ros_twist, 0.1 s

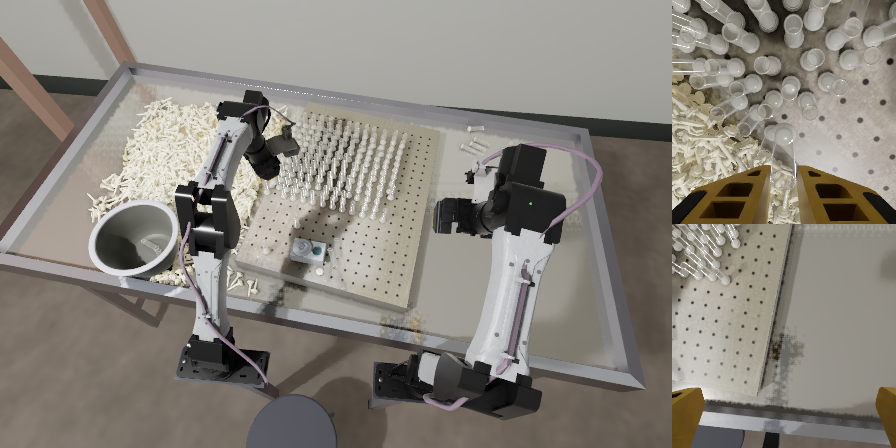R 272 -272 351, 45 0 -89, 1 -100 1, 94. L 489 188 174, 17 -13 -98, -81 -58 -7, 12. Camera -103 -25 958, 49 2 -87, 8 -100 2

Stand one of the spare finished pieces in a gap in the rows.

right_twist: {linear: {x: 0.000, y: 0.000, z: 0.000}, angular: {x: 0.00, y: 0.00, z: 0.00}}
right_gripper: {position: 0.094}
left_twist: {linear: {x: 0.004, y: 0.000, z: -0.023}, angular: {x: 0.00, y: 0.04, z: 0.00}}
left_gripper: {position: 0.008}
